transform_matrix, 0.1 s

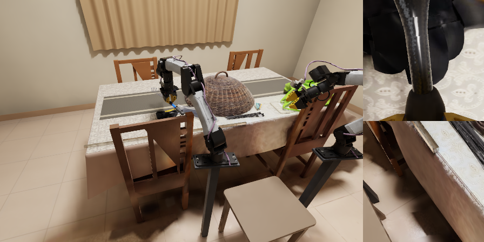R 221 -132 188, 24 72 -65, 94 -34 -4, 76. L 406 512 127, 2 -4 -100, 34 -94 5, 20. Camera -579 515 662, 82 -6 -57, -8 -100 0
right matrix: 0.252 0.939 0.236 0.221 0.599 -0.342 0.724 -0.132 0.760 -0.041 -0.648 0.188; gripper: 0.076
left matrix: 0.940 0.340 0.019 0.406 0.341 -0.939 -0.044 0.512 0.003 0.048 -0.999 0.127; gripper: 0.020

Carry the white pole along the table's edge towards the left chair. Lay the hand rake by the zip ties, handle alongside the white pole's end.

right matrix: 0.240 0.918 0.317 0.206 0.529 -0.397 0.750 -0.173 0.814 -0.013 -0.581 0.216
left matrix: 0.981 0.188 0.045 0.407 0.189 -0.982 -0.019 0.509 0.040 0.027 -0.999 0.139; gripper: 0.000
